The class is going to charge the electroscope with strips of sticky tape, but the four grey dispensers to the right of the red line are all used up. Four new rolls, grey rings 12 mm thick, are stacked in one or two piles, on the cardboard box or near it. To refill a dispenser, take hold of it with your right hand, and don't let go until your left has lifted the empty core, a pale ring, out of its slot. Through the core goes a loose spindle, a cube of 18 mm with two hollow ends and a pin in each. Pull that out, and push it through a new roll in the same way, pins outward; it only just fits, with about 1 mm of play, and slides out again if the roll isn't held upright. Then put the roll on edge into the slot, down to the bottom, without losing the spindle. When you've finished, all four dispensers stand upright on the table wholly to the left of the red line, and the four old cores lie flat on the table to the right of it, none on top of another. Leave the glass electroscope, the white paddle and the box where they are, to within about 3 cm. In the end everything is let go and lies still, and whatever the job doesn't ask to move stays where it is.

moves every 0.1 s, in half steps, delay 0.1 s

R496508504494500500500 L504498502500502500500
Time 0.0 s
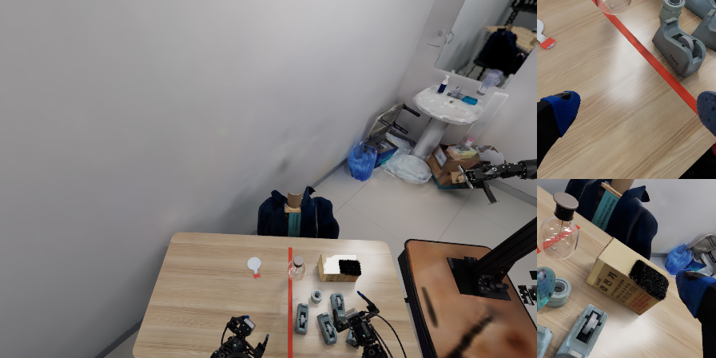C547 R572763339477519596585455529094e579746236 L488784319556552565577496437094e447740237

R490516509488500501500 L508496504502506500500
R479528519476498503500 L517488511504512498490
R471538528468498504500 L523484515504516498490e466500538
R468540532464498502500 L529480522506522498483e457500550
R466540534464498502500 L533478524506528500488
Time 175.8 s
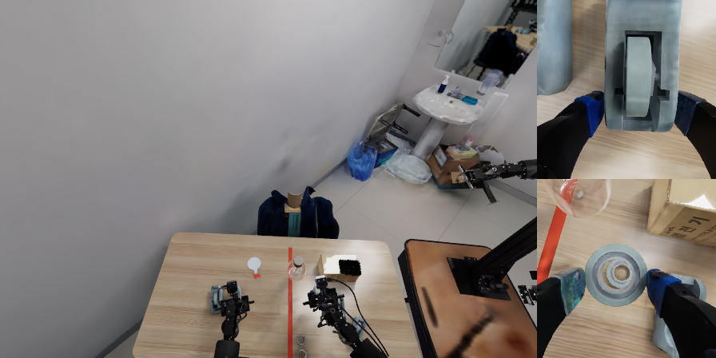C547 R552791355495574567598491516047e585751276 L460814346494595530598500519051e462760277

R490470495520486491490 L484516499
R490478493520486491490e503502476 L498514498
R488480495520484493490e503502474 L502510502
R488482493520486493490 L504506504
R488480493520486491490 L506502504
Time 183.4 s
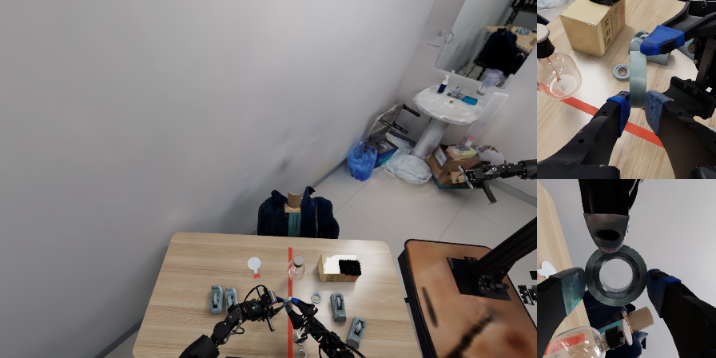C547 R517773339427479564539409515047e576757263 L513774337585540533536500407011e437743278

R500500500500500500513
hold
hold
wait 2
R502500492
R505500484
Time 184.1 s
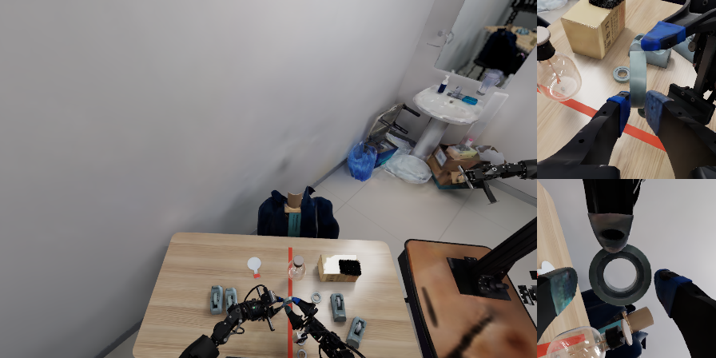C547 R516773338427479564540409515060e576757262 L514773337586539534537500407011e436743278

R514500471498502502500
R524502463496506504500
R534504468491514511500e495494444 L498502498e491486511
R541504480485520515500e485496441 L496504498500500502490e489484511
R547504487481526521500 L490512495498500504490
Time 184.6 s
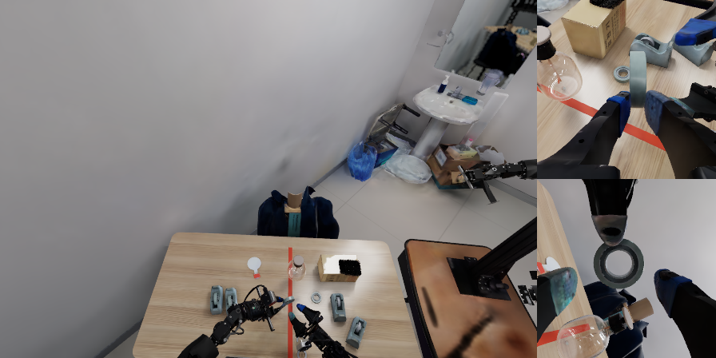C547 R522773332431479569544412516060e577756255 L513773337586539534537500407011e436742279

R543502488479526523500 L488512495498498504490
R543504490479526521500 L483520489496496504490
R545504490479526521500 L479526485496496506490
R545504490479526523500e471490449 L473532479494496506490
R545504490479526523500e463490450 L471534480494494506490
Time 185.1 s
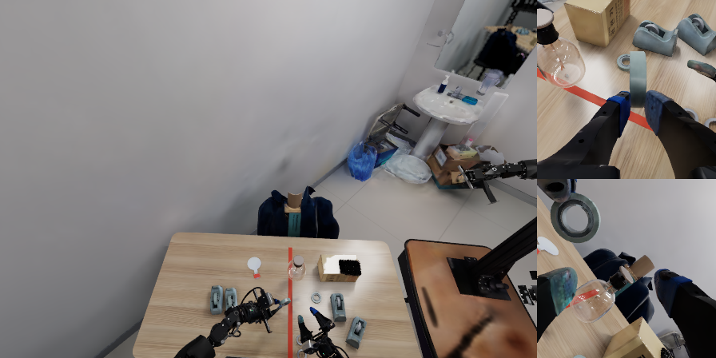C547 R533774330452481586563425519060e575753245 L509777336583543536539501408011e434740278

R548502491479530523500 L469536480492494508490e483478491
R548504491481528521500 L469536478492494508490e486478493
R545504490481526523500 L467536480495496510490
R545506490479526523500 L467536480494494508490
R545504490479526521500 L467538478492494508490
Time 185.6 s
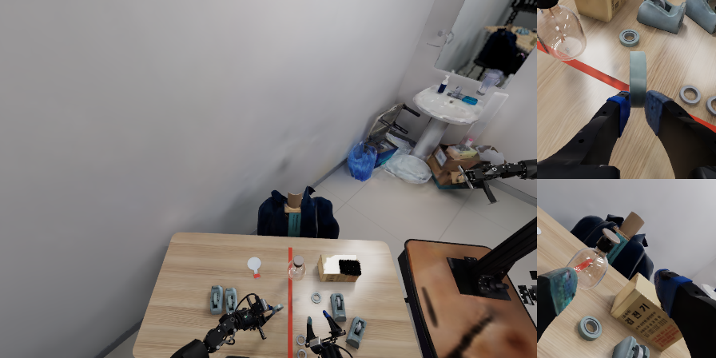C547 R545775328476489597580442513060e570750235 L502784332578549539544501410011e431736275

R546502491479528521500e474484467 L469538476492494508490
R546502491479528521500e472484469 L469538478492494508490
R547502489481528523500 L469538478492496508490
R547506489481526523500 L467538478492496508490
R545508490479526521500 L467536478494494508490
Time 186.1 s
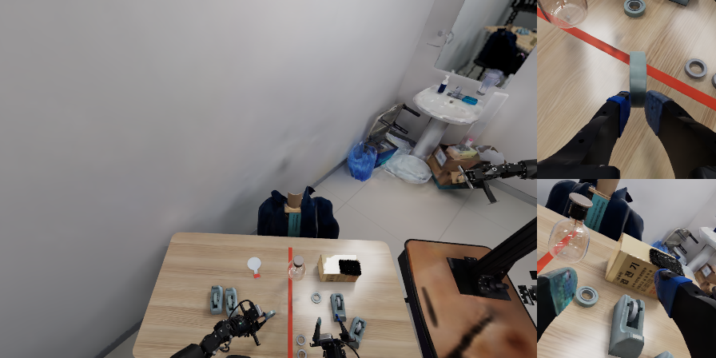C547 R556776326500505600592460502060e565747229 L495791329573555540548500412011e429733273

R545520488479526521500 L467536478494494508490
R547528485481526523500 L469538476492494508490
R549540483481528521500 L467538478492494508490
R547542483481528521500 L467536478492494508490
R547546483481526521505 L467536478494494508490
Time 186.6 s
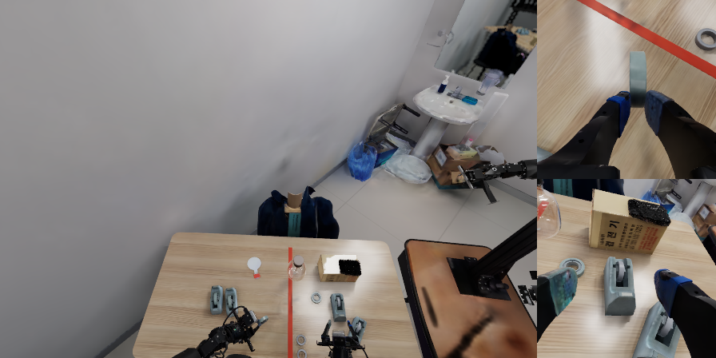C547 R568783323520524595596477486060e562745227 L487799325567561542553500415012e428732271

R549548485479526521505e504506506 L469536478494494508490
R549548485479526521500e509508510 L469536476492494508490
R549542487481526519500 L469536476492494508490
R551542485483526517500 L473532479494496506490
R545538488485524517500 L477526481494496506490
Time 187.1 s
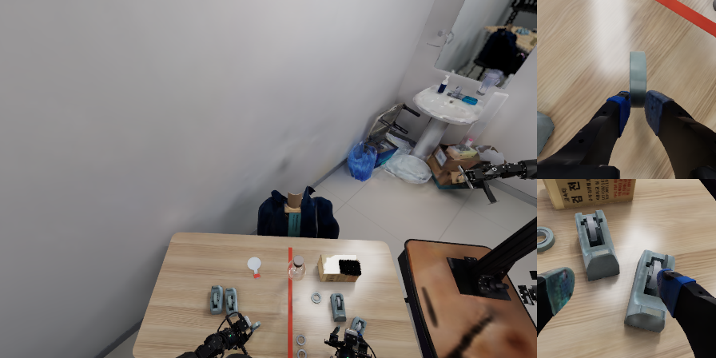C547 R579795319533545583594492467064e562746228 L480807321560567543557501418012e428732270

R534528492489518513500 L485518485
R526520495490514509500 L491514486
R524520493490512509500e513506509 L493514490
R522518493492512508500e515504509 L493512490498498502490
R518514497494508506500 L497508490
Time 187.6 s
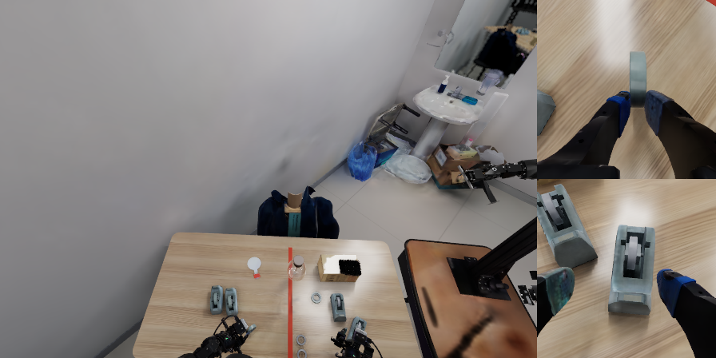C547 R585802316538557573589498455064e562748230 L475810320557570543558502419012e428732270

R514512497494508504500 L499508490
R514510497496506502500 L500506492
R512510497496506504505 L500506492
R514510497496506504505 L501506490496500500490
R514510497494506504500 L499508490
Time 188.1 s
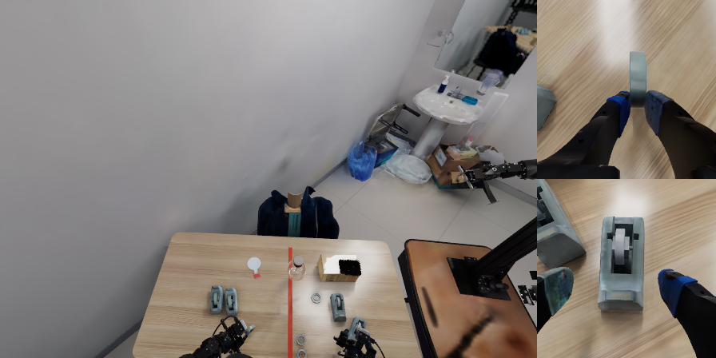C547 R588805315539561568587500450067e563749231 L474811320556570544559503419012e428732269

R510508497496504502500 L502506492
R506502500 L502504492
R504500500 L504504492
L504504492
L504504492
L504504492
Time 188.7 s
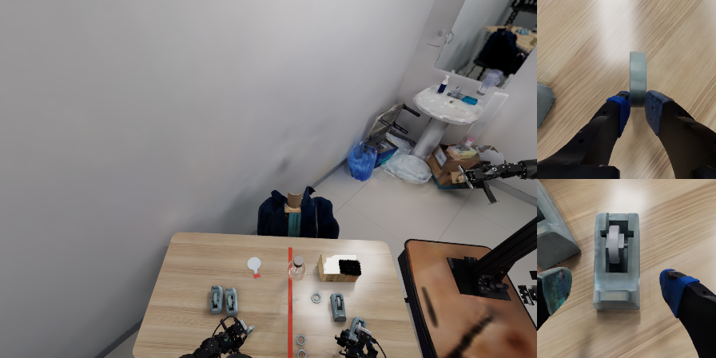C547 R589806315540563567586500449069e563750232 L474811319556571543559503419012e428732269

L504502494
L502502498
hold
hold
hold
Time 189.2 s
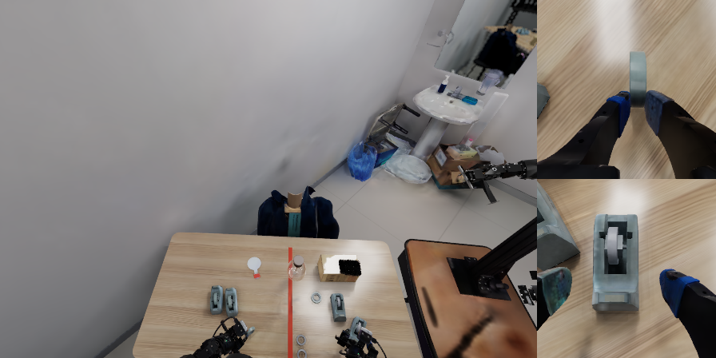C547 R589806315540563566586500448069e563750232 L474812318556571542559501419012e428732269

hold
R496510496 L500502500
R492518492 L500504500
R488534493500498500500 L500510500
R486540495 L500512500
R488532497 L500508502
R492526500 L500506504
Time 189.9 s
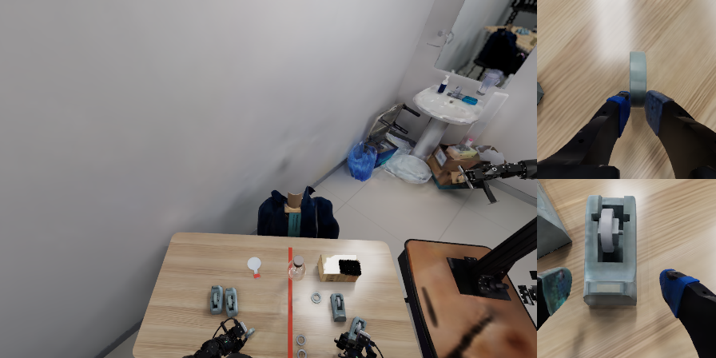C547 R589811313541563566586499448069e563751233 L474814317556572542559501419012e429733269

R492524502 L498506504
R492524502e509506510 L498506502
R492518502e510504507 L500504502
R496514502 L500504502
R500514502 L500504502
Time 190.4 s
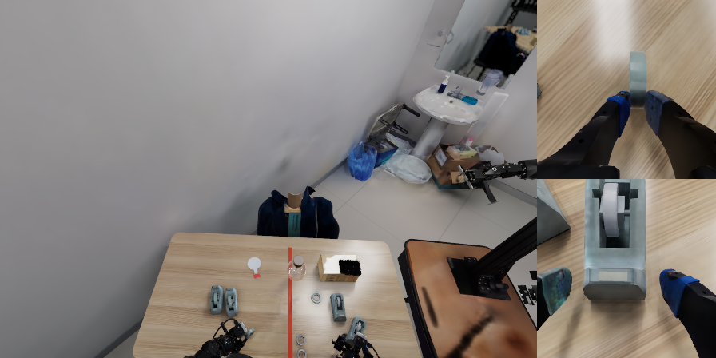C547 R588817313540564566586500448069e563752235 L474815317556571542559501419012e430735269

R496514502 L500504504
R494516502 L500502504
R494510502
R494504502500498502460 L500500502500500500517
R492500504502496502460 L500500502500500502517
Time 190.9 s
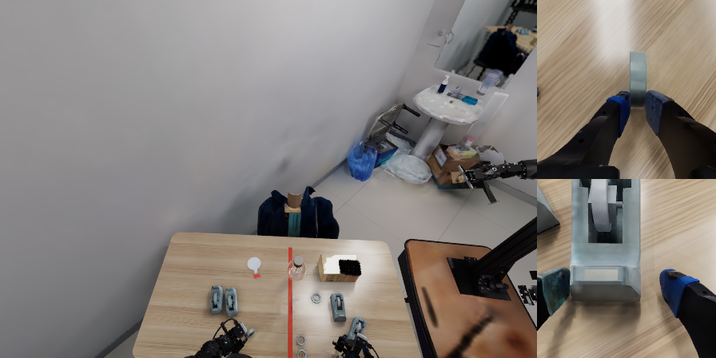C547 R589820313540564566586499448062e563753237 L474816318556571542559501419013e430735269

R496500502502498500460 L500500502502500500514
R496502500500500500460
R496502498500500502460
R498500500500500500460
hold
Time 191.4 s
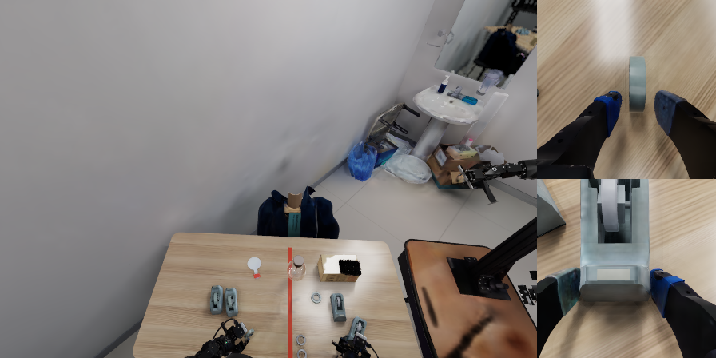C547 R588820314539563567586500449051e563753237 L474816318557571542559501419027e430735269

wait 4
R500492500
R500482500
R500458502
R500438504
R501420510506496498490
R503410512506496496490
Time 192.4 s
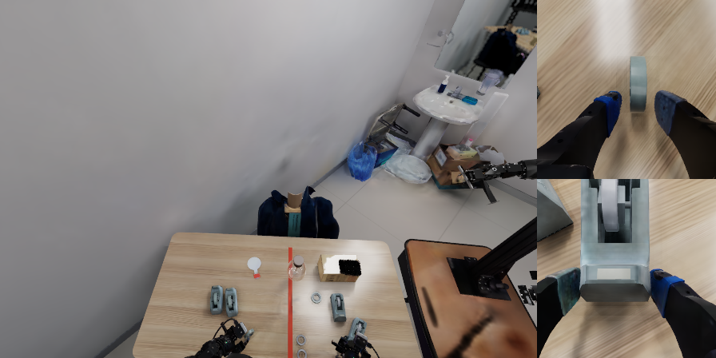C547 R586814312538567564586501448051e564751233 L474816318556571542559501419027e430735269

R503436510506498496490
R483450517506490496490
R465454520504482498490
R444460533506474498490e496500498 L498494498
R434472538506472498490e490508507 L494488496
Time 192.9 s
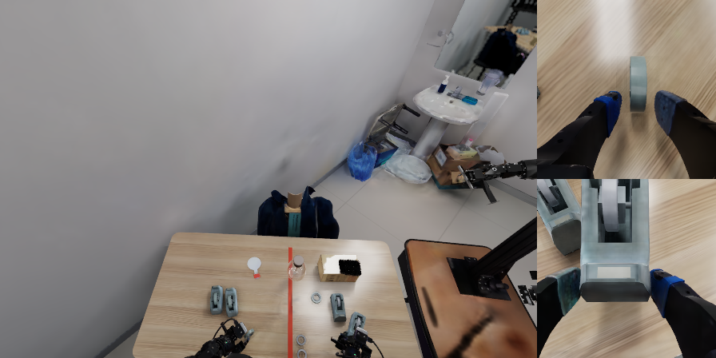C547 R582802314533566567590500456051e566747230 L474816318556571542559501419027e430735269

R438484533506476500490 L494486496
R434484538508474500490 L486478493498498502500
R432484540506472500490 L484466493
R432486540506472500490 L480464493498498502500
R432486540506472500490 L478466499494492504500
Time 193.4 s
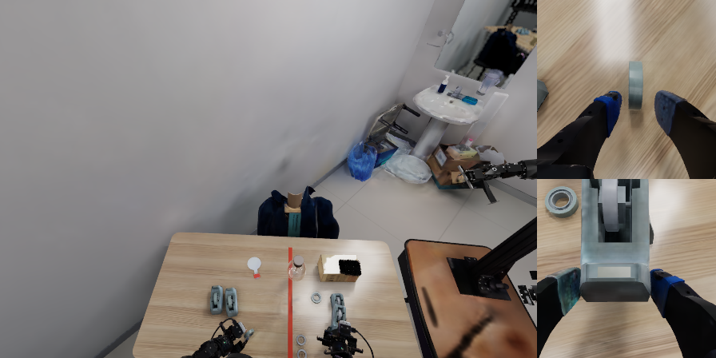C547 R566801321517566573597501476051e566749233 L473811317557570543560500420027e428730269

R430486542506470500490 L478466505492486506500
R432486540506472500490 L480464507492486504500
R432486540508472500490 L480466509490484505500
R430488540508472500490 L479468515488480507500
R430488540506472500490 L481468517490482507500
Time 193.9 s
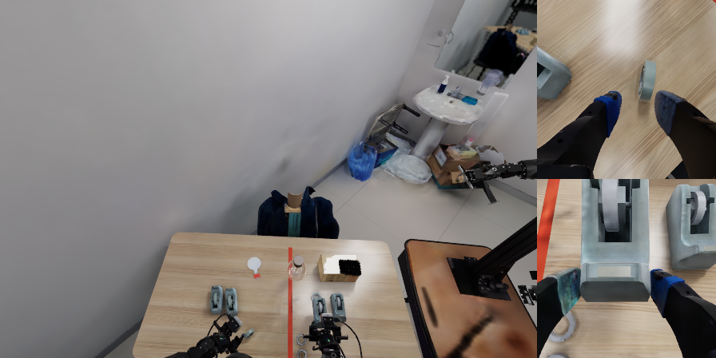C547 R550801328500566575600501500051e567753239 L469803319548575545571497430027e424721270

R430488540506474500490 L487472525490482505500
R428488542508474502490 L490478531488480505500
R428490538506476502490 L494478536492480504500
R430496536506482502490 L499482550494480504500
R426502536506486502490 L505492556492478504500
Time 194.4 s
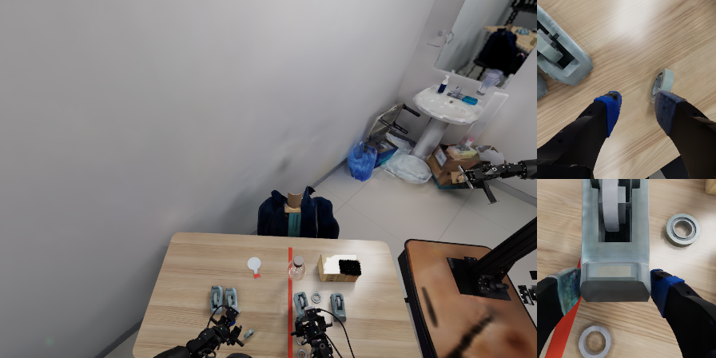C547 R534802334485566573598500520051e564758248 L466799324536582544583493444027e424719272

R424506534506488502490 L513492563494478500500
R424508532508492504490 L515492563494478500500
R428514530506498504460 L512494565496478500500
R428516530506500502460e465508550 L514494567496478500500
R449504525506500502460e488506543 L511492547498486500500
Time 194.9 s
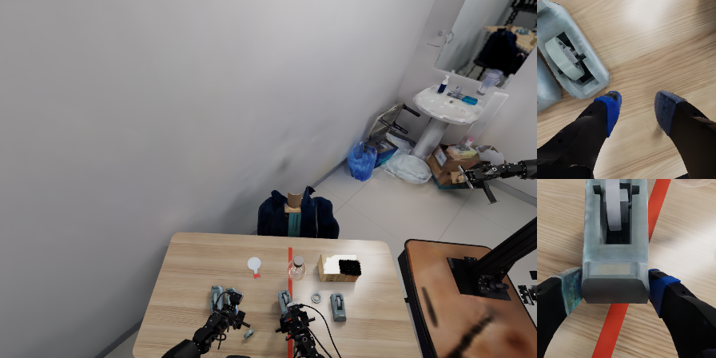C547 R518809339480567572597501526046e556761257 L467799336524588541592493461027e428730274

R449504527508498502490 L515492551498484500500
R444510531510500501490 L509500558490478503500
R439512525506500502490 L515498559492478500500
R447508521506498502490e472498542 L518494569494476500500
R459506524508500502490e480496541 L516498573490472503500
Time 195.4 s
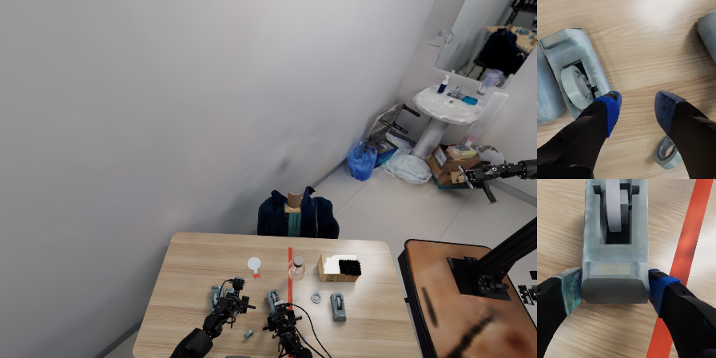C547 R506815342481567572597501525046e549762265 L468800348515591538597493479027e435739283

R473500520508498500490 L517496557494482500500
R485502513 L535494546494482500500
R492508508 L542504540488474505500
R494508506 L569508524488474503500e573530546
R496508504 L582506506490478501500e572530532
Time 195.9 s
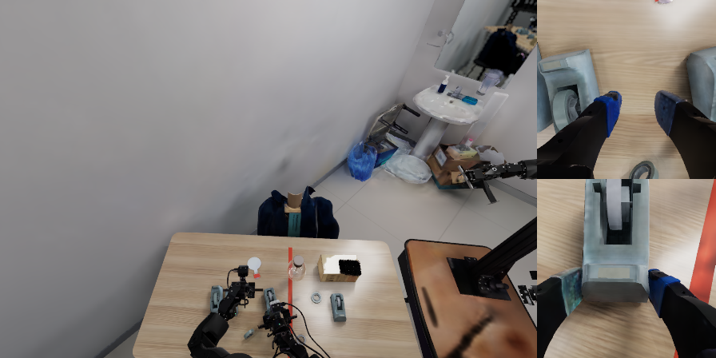C547 R503818345481564574597500526046e546761271 L473801359502595531600498501027e446745295

R496506502 L582510492490484497500
R496506500 L568510490492486498500
R496504502 L556508491494488500500
R498504500 L548506491494490500500
R500504500 L538504494496492500500e548520497
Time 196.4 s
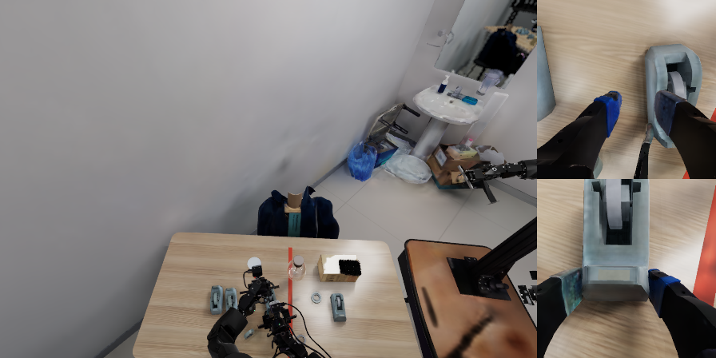C547 R502819346480563575597500525046e546761273 L488804357496597525599500516027e459750300

R500504498 L534504494496492498500
R500506498e509500512 L529510486494494496500
R500506498e511500513 L523510487494496496500
R496504498 L518506491496496498500
R496504498 L516506491496494498500
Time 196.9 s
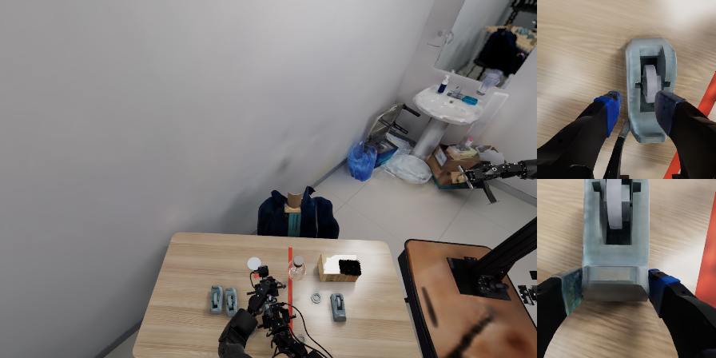C547 R502819346481563575597500525046e547761274 L494804357494597523598501520027e468753300

R498504498 L520506491496494498500
R500506496 L519508489496496498500
R500506496 L514506491
R500506496 L506504494
R500506496 L498504496
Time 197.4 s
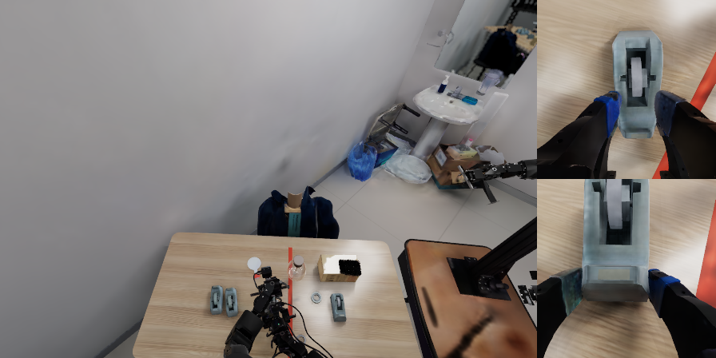C547 R501819346480562576597500526046e547761274 L498805356494597522597501523027e472755299

R502506496 L500502496
R502506496 L500502496
R502506496 L500502496
R500506496
R500506496
R502506496
R502506496
R502506496
R502506496
R502506496
R500504496 L500508502498498500500
R500504496 L502514506
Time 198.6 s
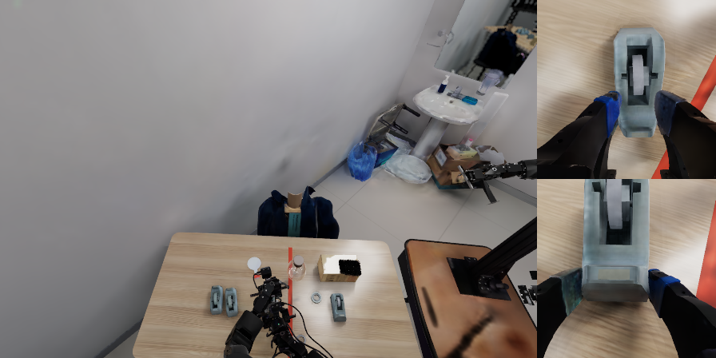C547 R501819346480562576597500526046e547761274 L498805356494598520597501524027e473755299

R500504496 L502508506
R500504496 L504506506500498498500
R500504496 L504508508e522504497
R500504496 L504510508e526504495
R498504496 L508512502
